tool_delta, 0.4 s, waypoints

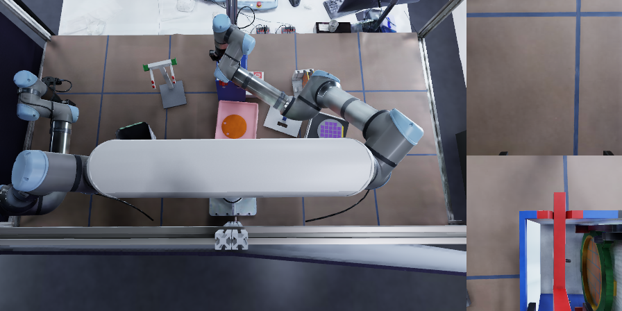R -60 1341 787, 0 100 -1, 100 0 -4, 49. L -878 1375 535, -3 100 -7, 100 3 1, 88. Camera 1607, -1 98 21, 100 1 0

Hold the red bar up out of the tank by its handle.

R500500501500500500459
